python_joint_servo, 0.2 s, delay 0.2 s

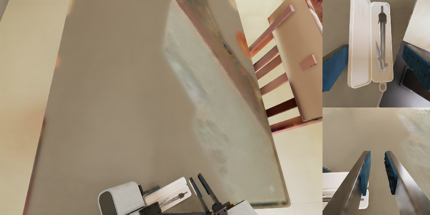R joints -46 79 -5 -114 -20 84 82, 415 -94 84, 83 34 -43, 37 -93 -2, 18. L joints -104 -99 150 -106 -15 87 0, 359 6 30, 14 -53 -84, -92 -38 9, 70. Camera 444 18 580, 36 -4 -93, -4 -100 3
right.servo_j([-0.796, 1.381, -0.096, -1.991, -0.350, 1.464, 1.430])
right.gripper.move(0.018)
left.servo_j([-1.821, -1.727, 2.620, -1.847, -0.260, 1.525, -0.001])
left.gripper.move(0.070)

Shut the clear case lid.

right.servo_j([-0.092, 1.750, -0.771, -2.002, 0.121, 1.613, 2.308])
left.servo_j([-1.822, -1.745, 2.645, -1.881, -0.245, 1.568, -0.033])
